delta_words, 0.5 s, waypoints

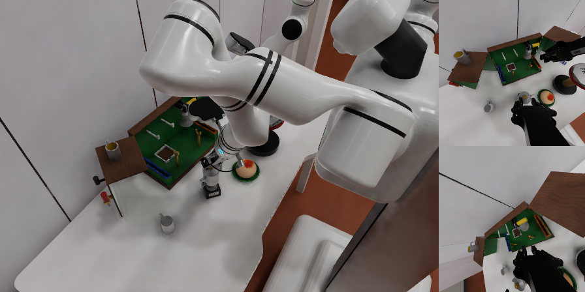R -24 681 716, -63 77 -12, 68 62 39, 21. L -16 692 542, -22 90 38, 87 1 49, 31. Camera 849, 0 76 66, 100 0 0

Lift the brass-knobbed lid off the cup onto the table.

R right 10 down 4 near 15 tipaway 6 ccw 11 tipleft 1 close 1 L left 6 down 26 away 11 tipaway 0 close 1
